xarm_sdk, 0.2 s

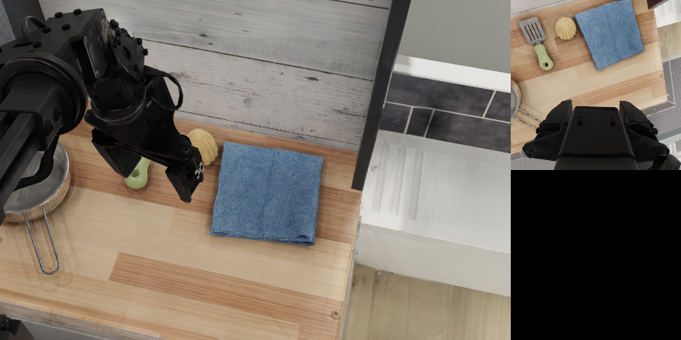R 287 19 138, 4 -16 -99, -27 -95 15, 56. Camera 12 -129 607, 53 13 -84, 23 -97 0
arm.set_servo_cartesian([287.0, 19.3, 137.9, 171.5, -4.7, -15.0])
arm.set_gripper_position(850)

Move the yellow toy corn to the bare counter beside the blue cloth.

arm.set_servo_cartesian([296.4, 19.1, 134.3, 172.0, -5.3, -13.4])
